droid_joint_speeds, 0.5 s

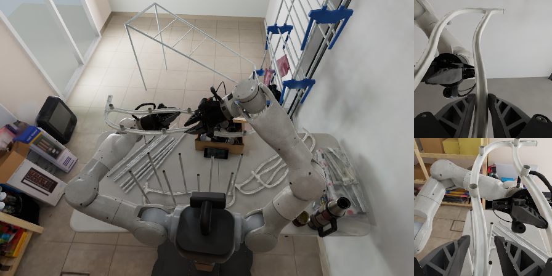R joints 68 -64 -24 -73 107 42 72, 282 81 731, -11 81 -57, 99 14 0, 31. L joints 113 25 -119 -102 39 15 69, 367 138 723, 6 -86 51, 100 7 0, 14. Camera -193 -2 1379, 56 2 -83, 6 -100 1

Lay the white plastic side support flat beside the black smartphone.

[0.02, 0.01, -0.05, -0.04, 0.05, -0.04, -0.03, 0.66, 0.00, 0.00, 0.00, 0.00, 0.00, 0.00, 0.00, 1.00]
